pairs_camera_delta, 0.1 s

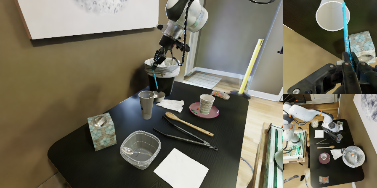R 66 -143 733, -45 81 37, 10 47 -88, 7. Camera 566, -3 -88 -47

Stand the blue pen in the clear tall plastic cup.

position x=-4 y=-2 z=+15 rotation rx=-0.3 ry=-1.0 rz=+1.9 grip=-7
